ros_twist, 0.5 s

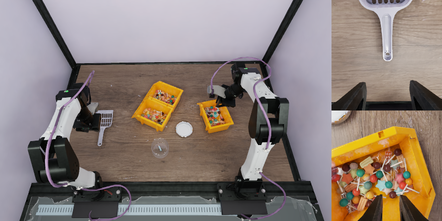R 388 -243 105, 7 36 -93, 99 -11 3, 17. L 240 332 135, -2 0 -100, 0 -100 0, 45. Camera -167 4 965, 52 1 -86, -1 -100 -1

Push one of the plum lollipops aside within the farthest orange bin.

right_twist: {linear: {x: 0.001, y: 0.000, z: -0.001}, angular: {x: 0.01, y: 0.01, z: 0.00}}
right_gripper: {position: 0.018}
left_twist: {linear: {x: 0.000, y: 0.000, z: 0.000}, angular: {x: 0.00, y: 0.00, z: 0.00}}
left_gripper: {position: 0.045}
